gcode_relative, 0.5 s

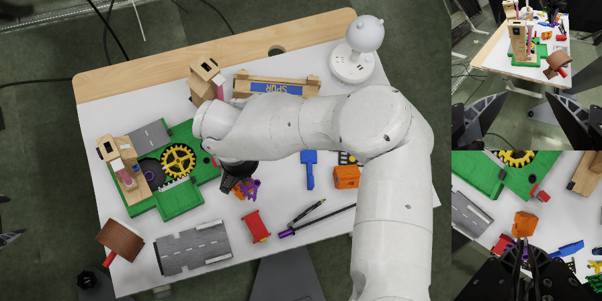R 367 -167 131, -14 -15 -98, 74 -67 -1, 7. L 390 327 222, 15 -61 -78, -97 -25 1, 69. Camera 83 -37 1230, 31 -8 -95, -26 -96 0

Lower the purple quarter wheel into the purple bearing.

T1 G91 G1 X13.8 Y30.2 Z13.0 A0.0 B-0.1 C-20.5 S0.0
T2 G91 G1 X0.0 Y0.0 Z0.0 A0.0 B0.0 C0.0 S69.8
